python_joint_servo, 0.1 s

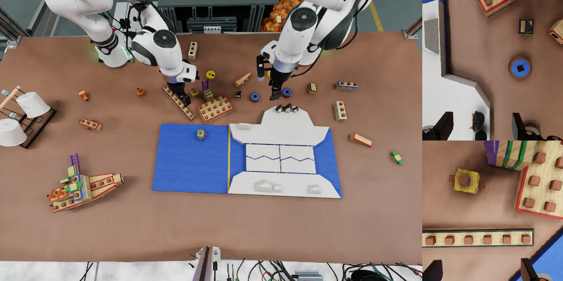R joints 9 12 41 -135 -15 144 -68, 324 -131 95, 1 -2 -100, 76 65 -1, 89. L joints -14 -15 -24 -150 -6 137 59, 335 276 174, 0 1 -100, -100 3 0, 70. Camera 826 30 936, -33 -2 -94, 0 100 -2
right.servo_j([0.166, 0.214, 0.708, -2.363, -0.266, 2.507, -1.185])
right.gripper.move(0.089)
left.servo_j([-0.252, -0.254, -0.413, -2.623, -0.109, 2.386, 1.028])
left.gripper.move(0.070)

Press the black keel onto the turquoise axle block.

right.servo_j([0.200, 0.310, 0.657, -2.358, -0.386, 2.580, -1.103])
left.servo_j([-0.252, -0.245, -0.413, -2.618, -0.109, 2.388, 1.030])
